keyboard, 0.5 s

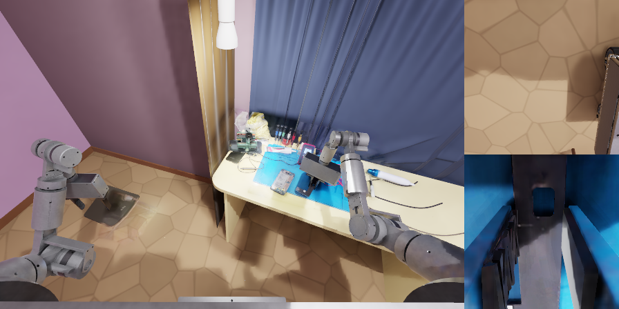R 389 790 582, 0 100 0, 80 0 -60, 20. L -533 691 411, 1 100 -3, 100 -1 -1, 96. Base. Camera 803, 0 71 71, 100 0 0

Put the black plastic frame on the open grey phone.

R> a19 r30 w18 x5
